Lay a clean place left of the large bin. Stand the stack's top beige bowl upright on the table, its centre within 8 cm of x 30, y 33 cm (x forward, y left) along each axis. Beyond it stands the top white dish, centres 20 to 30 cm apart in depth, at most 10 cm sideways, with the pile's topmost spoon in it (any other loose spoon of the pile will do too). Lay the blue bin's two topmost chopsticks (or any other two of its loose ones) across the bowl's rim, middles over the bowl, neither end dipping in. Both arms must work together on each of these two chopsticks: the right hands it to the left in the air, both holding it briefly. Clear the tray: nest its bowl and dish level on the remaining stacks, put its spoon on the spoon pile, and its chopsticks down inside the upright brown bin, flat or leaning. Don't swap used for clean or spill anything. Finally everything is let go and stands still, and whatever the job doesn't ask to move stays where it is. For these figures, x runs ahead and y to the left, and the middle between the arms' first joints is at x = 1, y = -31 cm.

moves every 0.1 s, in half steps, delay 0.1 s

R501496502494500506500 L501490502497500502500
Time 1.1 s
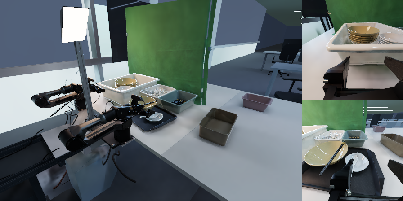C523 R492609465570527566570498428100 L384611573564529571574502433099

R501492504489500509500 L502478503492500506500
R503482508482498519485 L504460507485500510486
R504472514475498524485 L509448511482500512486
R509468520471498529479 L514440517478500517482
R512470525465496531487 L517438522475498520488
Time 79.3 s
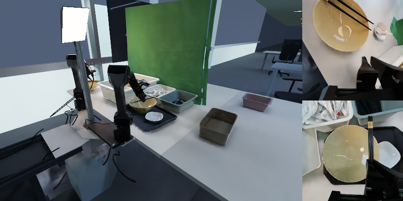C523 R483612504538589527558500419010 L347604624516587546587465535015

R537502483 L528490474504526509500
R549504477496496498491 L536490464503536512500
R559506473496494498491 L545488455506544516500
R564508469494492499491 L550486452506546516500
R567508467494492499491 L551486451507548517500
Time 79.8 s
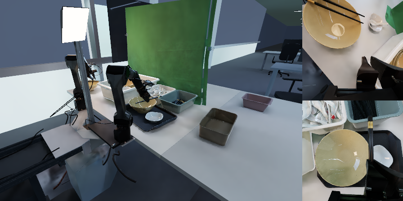C523 R492611500539589526559497420010 L354601618520587545594470515015

R569508466494492499491 L549486450507548517500
R569508466495492496491 L548488449507550517500
R567508467495494496491 L548488449507550517500
R568506469496494498491 L548490449509550518500
R568508469496494498491 L548492449509550518500
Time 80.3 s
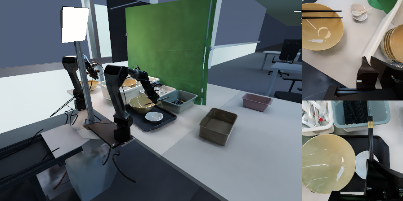C523 R507611493539589524562494422010 L365597608527587542596480481015

R572508471496492498491 L548496449509548518500
R574506474496492498491 L549500450508548516500
R574504474496492498491 L549502450510548515504
R574504474498494497491 L549502450510548515500
R574506474498494497491 L548504449513548515500
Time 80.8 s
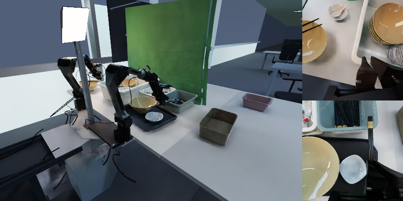C523 R520611486538590522565491425010 L376596597533586539585491448018

R576506473498494497491 L548504449513548515500
R579506474498494497491 L549504450513548515500
R578506472497494495491 L548502453514548514500
R578506472497494495491 L549502455515546512500
R578506472497496495491 L550500457515546512500
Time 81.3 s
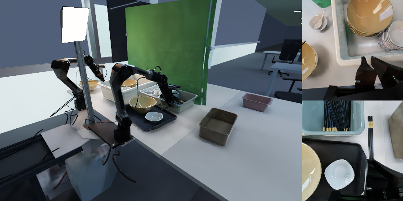C523 R535612479539590521568487428010 L388596586538587533562503422019

R578506472498496497491 L550498457517546510500
R576506470498496497491 L550498459519546511500
R576508470498496497491 L550498459518546509500
R575508469496496498491 L551498458518544509500
R574510467496496498491 L551498458517544508500
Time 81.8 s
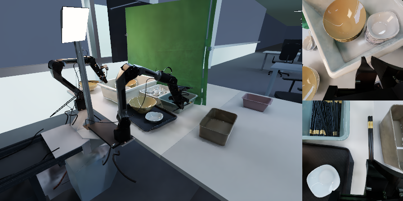C523 R550611473541589521570484431010 L399596575542587527530515406019

R573510465496496498491 L554498459519544507500
R573512465496496498491 L555496460519544507500
R571510466496496498491 L558496461521544505500
R571510466496496498491 L559494463519544504500
R571510466496496498491 L561496462519544504500
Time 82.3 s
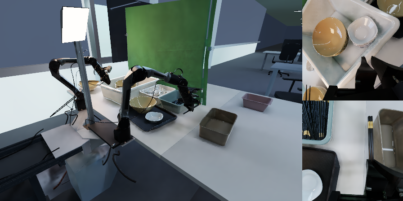C523 R565612466542588520572480434010 L408595563546586522496527404019

R572510464496496498491 L563496460519546504500
R572512464496496498491 L564496459519548504500
R572512464496496498491 L564496459521548503500
R570512465496496498491 L563496458521548503500
R570512465496496498491 L565496457521548503500
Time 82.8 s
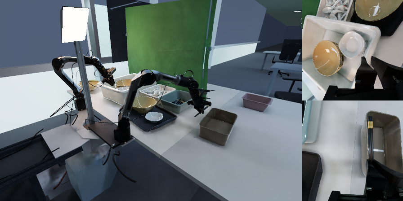C523 R580613460544588518574476438010 L419595553549586516465536414019

R570514465496496498491 L565496457520548501500
R570514465496498498491 L565494454522548500500
R570516465496498498491 L565496454522548500500
R569516466496498498491 L565496454522548500500
R569518466495496496491 L565498454521548498500
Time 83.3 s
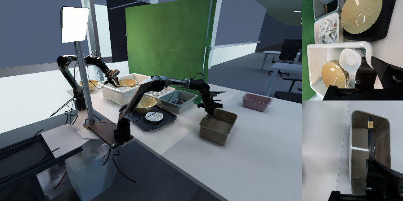C523 R595614453546587517575472441010 L430595543551585509438544436019

R563526468 L565502454521548498500
R555534470496498498491 L565508454521548498500
R539548476 L561518454521548498500
R528560481 L558526457519548497500
R518570488499500503491 L552536463518548495500
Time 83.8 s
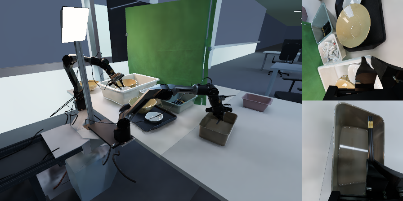C523 R605619448547587516576469444010 L441597534552585503420550467019

R516568492 L547540466517544496500
R511556495 L537534473512534497500
R507550496 L528536477511526498500
R504548495 L522536483508522497500
R504544495 L519534485508520497500
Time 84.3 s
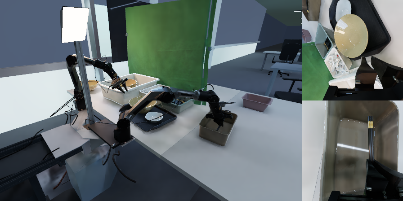C523 R607628447546587515577469445010 L447603528554584498416554492019

R504540495 L518530488506518498500
R504534495 L515524490504514499500
R504532495 L513522491504512499500
R503532493 L512524492503510501500
R501534494 L512524492503510501500
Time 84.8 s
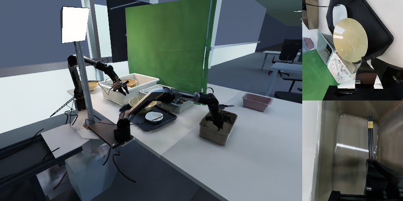C523 R607633447547587516577469445010 L450607526555583495417555505019

R501534494 L512524492503510501500
R501530494 L510520493503506501500
R501524494 L507516496
R501518494 L505512497
R501516494 L504510499
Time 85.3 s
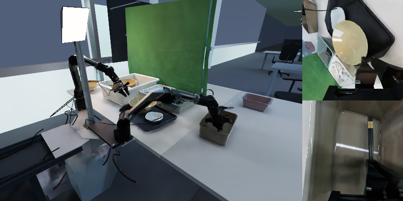C523 R607636447547587516577469445010 L451609525555584494417555510019

R501516494 L506510501
R501514494 L506510501
R501510497 L504508502
R500504500 L503506501
hold
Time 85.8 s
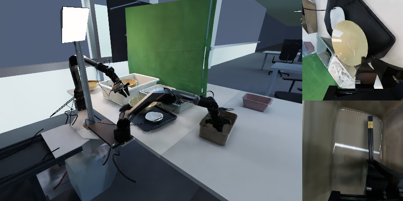C523 R607638447546587516577469444010 L451610525554584494417555510019

hold
hold
hold
R500498500498500501517 L503510501
R500498500498500501517 L504522499499502498500
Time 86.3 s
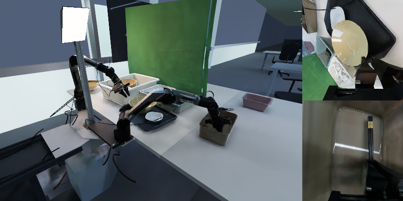C523 R607638447546587516577469444011 L451611525554584494417555510019

R500476500498500501513 L509536496
R498452501 L515544497
R498428501 L517540496
R497410499 L517536496
R497410499 L512526497
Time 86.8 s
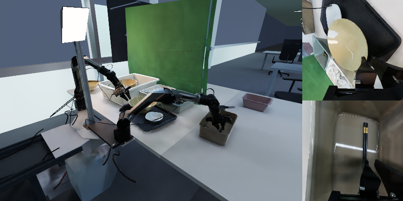C523 R607633447545588516577471443025 L453619524555584493417555511019

R494412499 L512522497
R494416499 L511518498
R481438501503502501500 L509512499
R471462503507506503500 L504504499
R451484509512512507500
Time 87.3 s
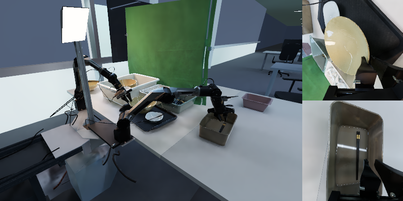C523 R607618447546587516577470443025 L455623524555583493417555511019

R440488514516516506500
R429484516521518505500
R426478519523520506500
R421478519523522506500 L502498499497500499481
R420480520523522509500 L500498500497500499481
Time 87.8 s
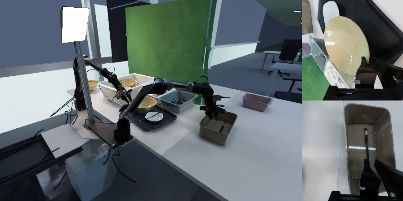C523 R593617449542589521571483432025 L455623524555583493417555511013

R419484519523522509500 L500482500497500499494
R418488521523522509500 L502462499
R418494521522524512500 L502436499
R417496520522524512500 L503412501
R417500520521522513500 L507390500500500493498
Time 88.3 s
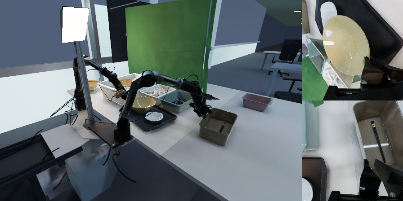C523 R575615452538588527560499420025 L453622524550586493414550511003

R417502520521522513500 L516376499498500487498
R419504519521522513500 L516384499498500487498
R417506520520522515500 L514398500498500487498
R418506521520522515500 L511426502499500488498
R416506522520522515500 L510446501499500488498
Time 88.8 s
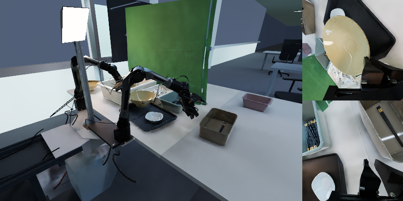C523 R560617455534588533547514413025 L454608523549587493414550511003

R416506522518522517500 L512456499499500488498
R416506522518522517500 L513458501498500487498
R415508521517520518500 L514458500498500487498
R415508521517520518500 L516458502500500486498
R414508522515520519500 L514464500498500487498
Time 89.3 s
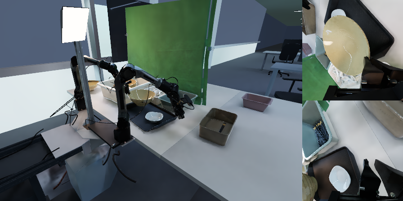C523 R541619458528588539527531409025 L454605523549587492414550511003

R414508522516522520500 L510476501499500491498
R414510522514522522500 L506488501
R412510520514520522500 L504496499
R411512521514520522500
R409512523514520524500
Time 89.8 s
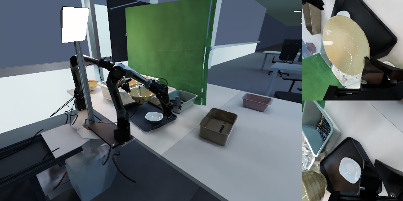C523 R524620462524587543508542410025 L455601523553584492416554511003

R409512523514518524500
R417510520510516522500
R432506517509512518500
R444506514507510514500
R451506513506508513500
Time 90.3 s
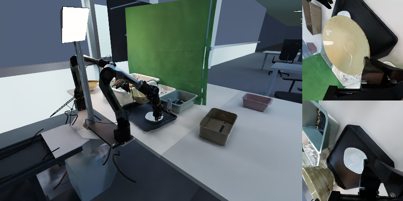C523 R510622465519587546490548413025 L455601523553584492417554511003

R455506511506506513500
R461504510505504511500
R467502508504504509500
R470502508504502509500
R470504508504502509500
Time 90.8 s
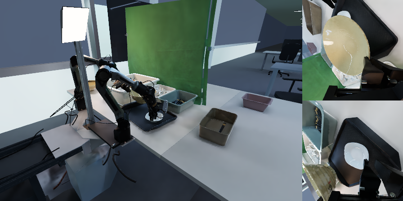C523 R504623466517586548482550415025 L455601523553584492417554511003

R470504508501502509500
R470504508501502509500
R476502507502500506500
R482504502
R486502500
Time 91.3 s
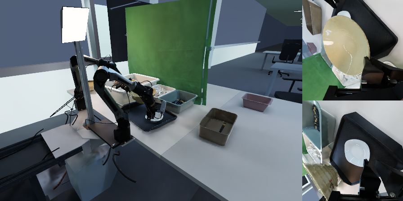C523 R501623467515586548478551417025 L455601523553584492417554511003

R487502502
R488502501
R488502501
R491502501
R493500500
R496500501
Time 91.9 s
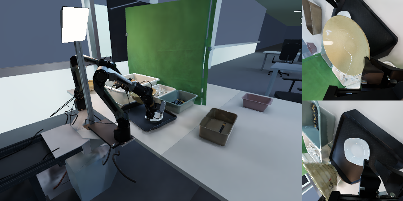C523 R499623467514586549478551417025 L455601523553584492417554511003

hold
hold
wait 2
R501512502 L494492509500496500498
R502524503 L489484519500494500498
R503538508 L480470535500488500498
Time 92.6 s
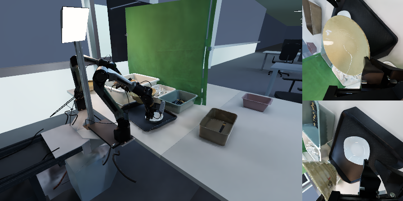C523 R498624467513586549479550416025 L455601524554584492417554510003

R509548513 L471458546500482500498
R513548515 L465450555501478502498
R514548517 L461446560499476503498
R513538515 L459446564501476504498
R512530514 L459446564501476504498
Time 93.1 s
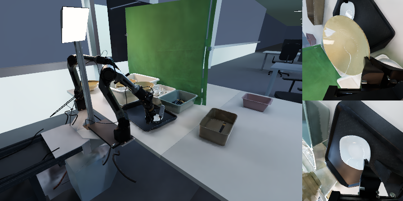C523 R498633470512586549480550416025 L451592533555584498416555500003

R510518508 L457452565501476504498
R507510503 L455454566502476503498
R504506499 L453464570501476504498
R504506499 L451472571501476504498
R504506499 L451486574501476504498
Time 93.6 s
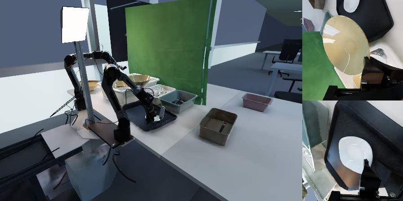C523 R499635471513586549481551416025 L444583545554584506417554487003

R504506499 L449494575501476504498
R504504499499504503475 L449502575501476504498
R502502499499502503475 L448508573499478506498
R500486500506502501488 L449516571499478506498
R501472502512500499495 L448520569497478507498
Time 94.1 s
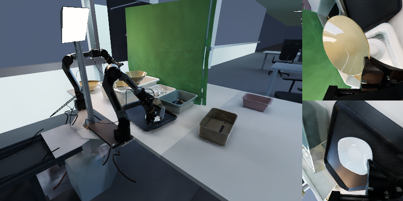C523 R499636471513586549479550416005 L436579562552584517421555473003

R501450502519500497495 L449524568496478505498
R502430503528498491500 L452524568498478504498
R503418508531498489496 L454526567497478502498
R504412509533498488497 L456526568498478501498
R506420508529498490497 L457530565498478501498
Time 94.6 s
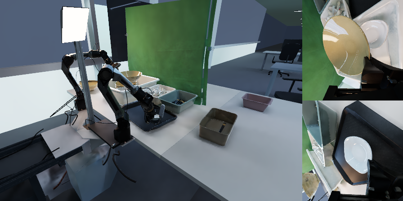C523 R499627471515579560479561424003 L425583579546585526426553459003

R504430507525496490497 L459534564498480501498
R504452507516496492497 L462544559498480501498
R503468505510498493497 L466554557497480502498
R505478504506498494497 L472566545497482502498
R507482503504498495497 L480572535494484502498
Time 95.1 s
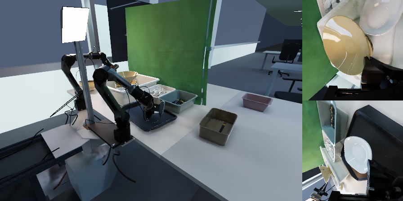C523 R499619472516571569480570432003 L417589593542584533433554449003

R507482503504498495497 L487560521494490502498
R507482503504500495497 L493554512496494501498
R504486502 L496548505
R501492502 L498546501497498502498
R500496500 L497544499
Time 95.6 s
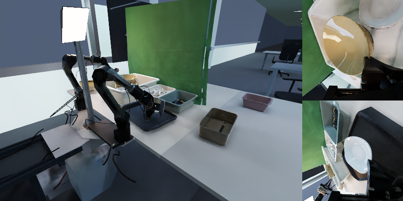C523 R499617472517570570482572433003 L415598597540585535436553445003

L497536499495498503498
L499532498
L498532497
L498532497
L497534495
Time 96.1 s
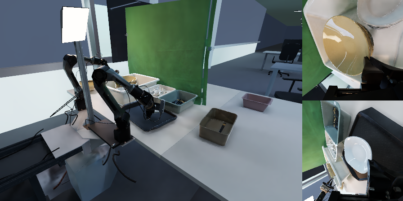C523 R499617472517569570482572433003 L415603598540585536436553444003

L497532495
L497524495
L497520495
L498516494
L498516494
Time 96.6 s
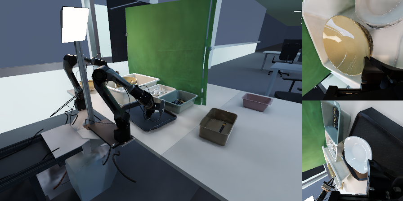C523 R499617472517569570482572433003 L415605598539585536436553444003

L497516495
L498516494
L498514494
L498508497
L499504498
hold
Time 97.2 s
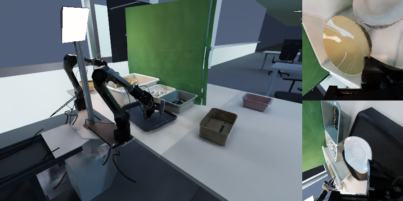C523 R499617472517569570482572433003 L415607597538586534436552443003

hold
hold
R492496510498498501498 L500500500500498500518
R486492519 L500500500500500500518
R475484534497496502498 L491484497500500500512
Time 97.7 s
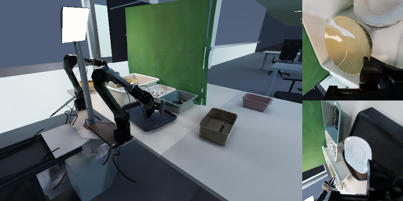C523 R499616473517569570482572433003 L415606598539585535437553443013

R467482544494496502498 L480472492
R463478549492496503498 L469450494497500502510
R464478551492498503498 L460434498496500505510
R477484537494500502498 L464448497496502505506
R477482537494500499498 L461450500494502506517
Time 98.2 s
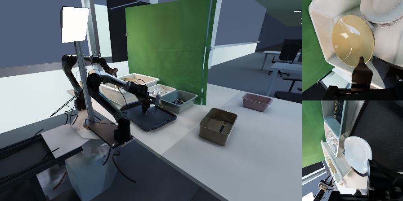C523 R490612483511571569485570430003 L412596600541583537439555444029

R477480542494500499498 L458450506493502507516
R481480537 L463456506493502507508
R479478543496500498498 L468460502494504506505
R472474552495498496498 L471468503493504507505
R466468561497498495498 L477482498492504506500
